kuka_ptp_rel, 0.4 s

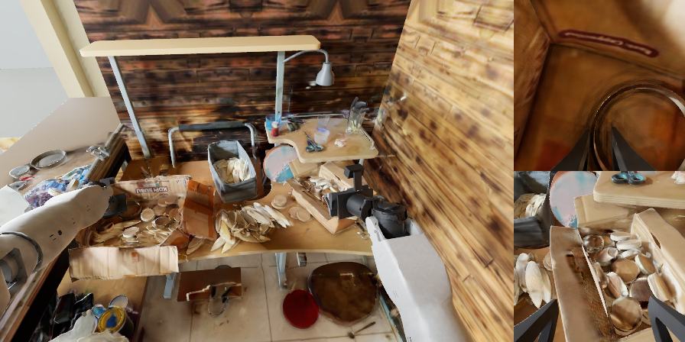R joints -10 -11 7 104 -9 -51 7, 687 -176 197, 85 23 -47, 26 -97 0, 71. L joints 64 44 -88 -36 103 35 -12, 783 580 21, 46 17 -87, 34 -94 -1, 17. Torso joints -345. Base. Camera 154 58 733, 77 1 -64, 0 -100 -1

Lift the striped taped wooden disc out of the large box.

R: GRIP(72.0)
L: PTP_REL {A1 1.06, A2 4.91, A3 0.94, A4 -9.48, A5 1.46, A6 1.80, A7 -5.51}
L: GRIP(21.6)
